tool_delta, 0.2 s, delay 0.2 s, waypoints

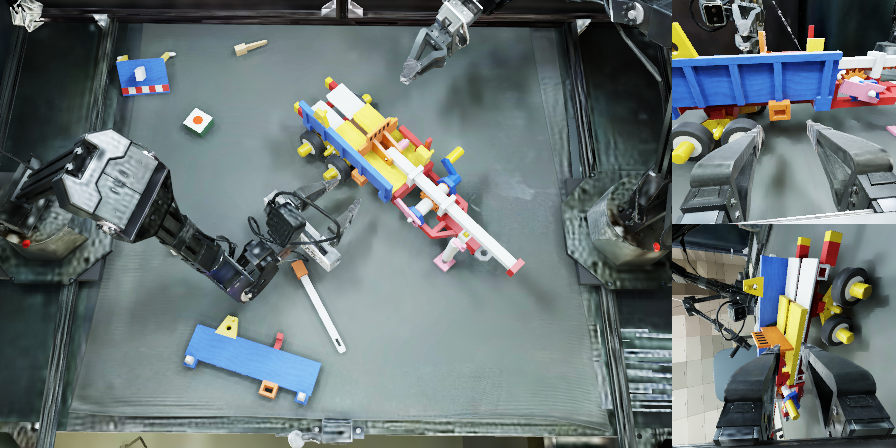R 117 861 583, -74 35 -58, 17 92 34, 19. L 17 937 407, 74 -3 67, 68 -1 -74, 44. Camera 993, 0 93 35, 100 0 0

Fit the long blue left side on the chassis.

R501500501500500500501 L520550496483486485516
